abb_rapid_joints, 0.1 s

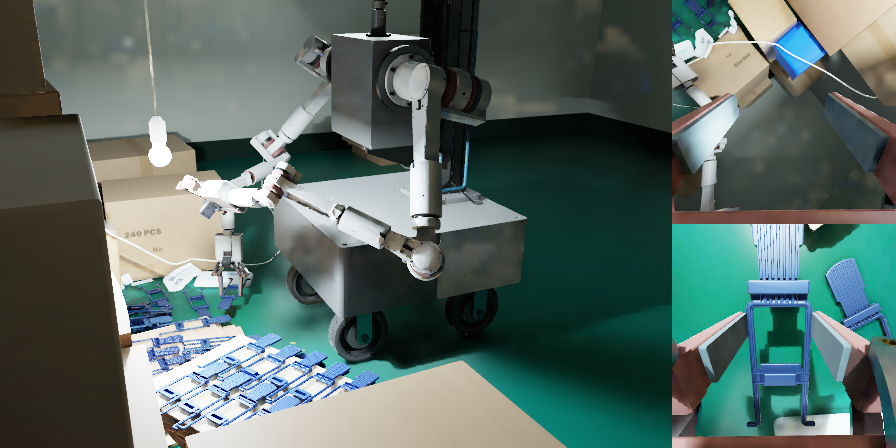R joints 123 -64 -140 -78 47 77 -27, 441 -240 67, 5 15 -99, 88 -48 -3, 55. L joints -105 -62 124 -116 -75 40 -98, 594 86 508, 33 -92 -20, 74 13 66, 75. Torso joints 43. Base. Head -4 58. Camera 846 1594 975, -36 -87 -34, -92 39 0
T_ROB_R: MoveAbsJ [123.4,-63.6,-140.2,-77.6,47.1,77.0,-26.6], vmax, fine, tool0;
T_ROB_R: g_MoveTo 55.1;
T_ROB_L: MoveAbsJ [-105.0,-62.2,124.4,-116.1,-74.9,40.5,-98.3], vmax, fine, tool0;
T_ROB_L: g_MoveTo 74.5;
Set_torso [43.0];
Set_base [0.0,0.0,0.0];
Set_head [-4.5,57.6];

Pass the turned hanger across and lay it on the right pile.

T_ROB_R: MoveAbsJ [124.3,-64.2,-139.5,-75.9,51.5,76.9,-32.1], vmax, fine, tool0;
T_ROB_R: g_MoveTo 43.1;
T_ROB_L: g_MoveTo 75.3;
Set_head [-4.4,57.6];
